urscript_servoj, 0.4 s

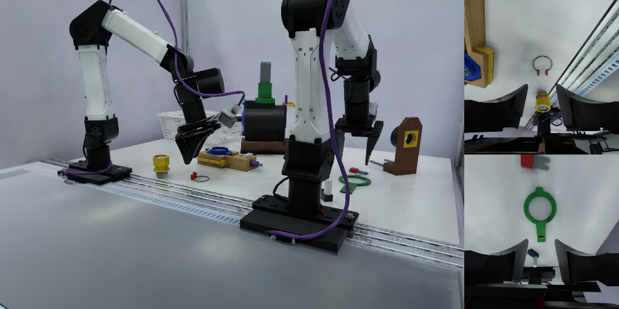R joints -8 83 54 -43 -1 -7, 271 -343 77, 30 -4 -95, -1 -100 4, 61. L joints -67 88 55 -43 0 2, 109 50 66, 10 -24 -97, -93 -37 0, 65. Camera -598 -497 284, 83 50 -23, 51 -86 0
servoj([-0.1428, 1.4528, 0.9436, -0.7538, -0.0148, -0.1301]) # right
rq_move(74) # right
servoj([-1.1738, 1.5345, 0.9663, -0.7419, 0.0052, 0.0301]) # left
rq_move(62) # left

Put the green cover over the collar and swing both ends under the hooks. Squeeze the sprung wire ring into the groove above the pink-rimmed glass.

servoj([-0.1490, 1.4952, 0.9147, -0.7234, -0.0472, -0.1469]) # right
rq_move(71) # right
rq_move(64) # left
